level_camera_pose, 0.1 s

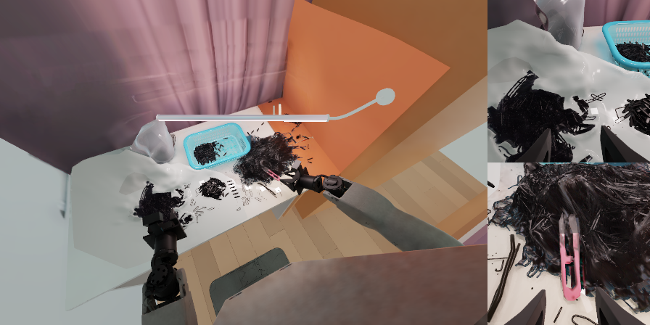R 187 692 343, -68 56 47, 57 0 82, 39. L -252 582 151, -32 37 87, 94 0 34, 38. Base. Head -26 58. Camera 743, 1 85 52, 100 -1 0
R547673336432556547557500582039 L437646288468537587594500534038 B500500500 E500500

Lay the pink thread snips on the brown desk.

R546673337431556545555500584039 L437645288468537587594500534040
